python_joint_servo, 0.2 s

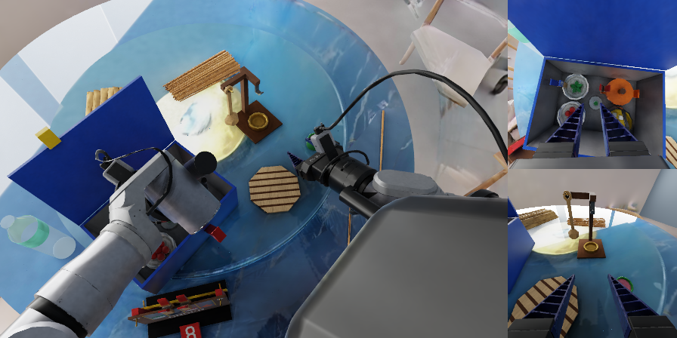R joints 22 -47 13 -126 30 38 -18, 369 -373 94, 90 -18 -39, -17 -98 5, 63. L joints -102 26 -92 -78 66 71 -6, 509 0 146, 53 10 -84, 19 -98 0, 33. Camera 161 37 825, 31 -34 -89, -74 -67 0
right.servo_j([0.391, -0.812, 0.226, -2.207, 0.524, 0.655, -0.319])
right.gripper.move(0.063)
left.servo_j([-1.775, 0.459, -1.602, -1.355, 1.154, 1.240, -0.103])
left.gripper.move(0.033)

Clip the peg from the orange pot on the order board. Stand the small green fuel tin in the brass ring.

right.servo_j([0.492, -0.725, 0.100, -2.069, 0.602, 0.448, -0.231])
right.gripper.move(0.064)
left.servo_j([-1.744, 0.393, -1.607, -1.181, 1.125, 1.112, 0.080])
left.gripper.move(0.034)
